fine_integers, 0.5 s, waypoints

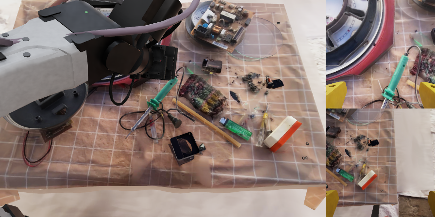R 273 -321 308, 47 0 -88, 1 -100 1, 94. L 358 62 157, 57 -5 -82, -9 -100 -1, 77. Camera 54 3 556, 43 4 -90, 5 -100 -2
27266,-32081,30834,30442,193,7663,9400,35849,6179,15666,29698,-1435,9405,7672

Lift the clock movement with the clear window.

27267,-32081,30837,30441,192,7665,9400,41534,-8440,8771,28686,-1724,11609,7046
